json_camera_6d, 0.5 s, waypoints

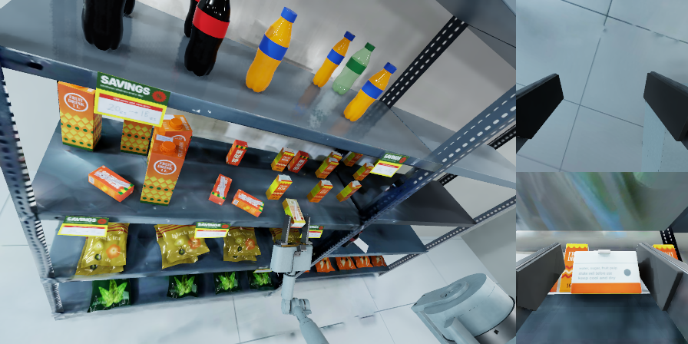R 139 167 864, 14 -99 1, 87 13 48, 75. L -742 709 306, -56 46 69, 73 -12 68, 88. Base. Head -42 52. Camera 614, 43 -65 -62
{"right": {"position": [0.139, 0.167, 0.864], "rotation": [0.473, 0.057, -0.879, 0.870, 0.127, 0.476], "gripper": 0.075}, "left": {"position": [-0.742, 0.709, 0.306], "rotation": [-0.390, -0.881, 0.267, 0.728, -0.118, 0.675], "gripper": 0.088}, "base": [0.000, 0.000, 0.000], "head": [-0.738, 0.907]}

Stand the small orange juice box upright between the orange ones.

{"right": {"position": [0.138, 0.167, 0.864], "rotation": [0.473, 0.056, -0.879, 0.870, 0.127, 0.476], "gripper": 0.057}, "left": {"position": [-0.742, 0.709, 0.306], "rotation": [-0.390, -0.881, 0.268, 0.729, -0.117, 0.675], "gripper": 0.087}, "base": [0.000, 0.000, 0.000], "head": [-0.738, 0.907]}
